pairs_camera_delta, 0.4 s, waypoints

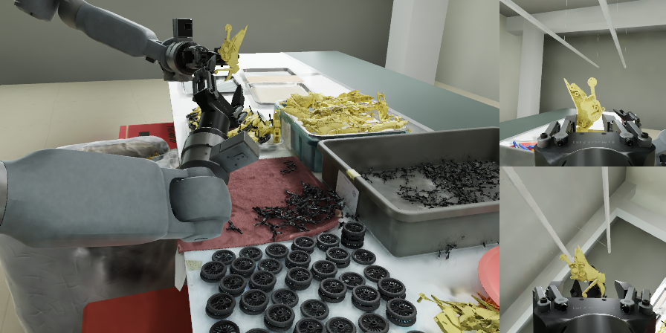R -42 -171 765, 12 -76 64, 58 58 58, 74. L -43 -209 794, 50 20 -84, -87 14 -48, 37. Camera 421, 0 -92 -39

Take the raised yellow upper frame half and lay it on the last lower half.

R: position x=+6 y=-27 z=+19 rotation rx=+0.1 ry=-0.2 rz=+1.6 grip=-1 | L: position x=+0 y=+0 z=+0 rotation rx=+0.0 ry=+0.1 rz=+0.0 grip=-11
